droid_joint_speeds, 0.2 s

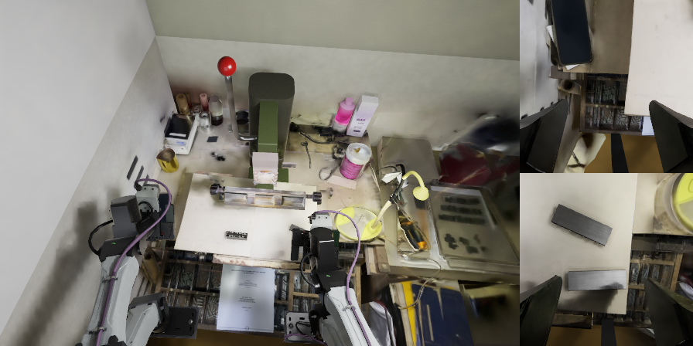R joints 10 46 13 -10 7 6, 230 -208 48, 74 0 -67, 1 -100 1, 86. L joints 14 53 33 -26 10 10, 253 267 114, 70 -1 -71, 0 -100 1, 87. Camera -83 -37 947, 54 0 -84, 4 -100 2

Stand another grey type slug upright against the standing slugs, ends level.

[0.01, -0.04, -0.02, 0.00, 0.02, 0.00, 0.00, 0.00, 0.00, 0.00, 0.00, 0.00, 0.00, 0.00]
